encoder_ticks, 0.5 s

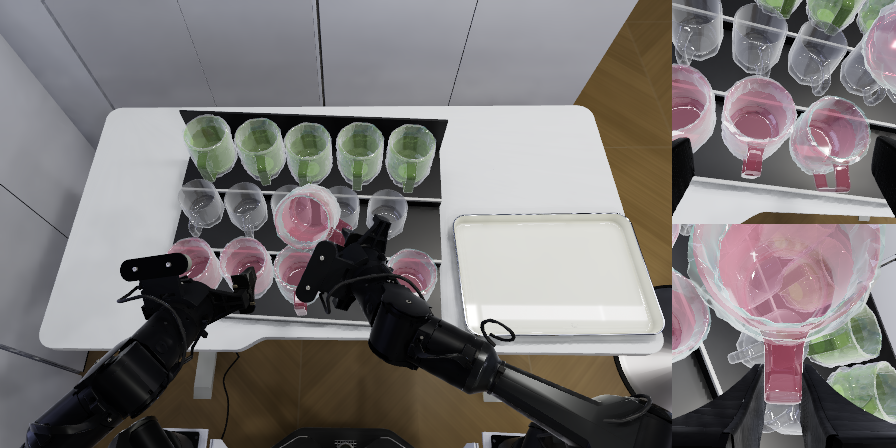R joints 62 84 -74 -44 47 8, 292 -2 249, 76 28 -59, 64 -41 64, 18. L joints -48 50 -56 29 62 -62, 225 187 254, 72 -12 -68, 5 -97 22, 99. Camera -7 -7 881, 46 3 -89, 2 -100 -2
2753,3000,1212,1545,2582,2140,18,1499,2614,1407,2383,2759,1344,99

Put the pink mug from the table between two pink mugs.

2769,2973,1203,1663,2701,2329,0,1432,2572,1481,2489,2740,1262,100
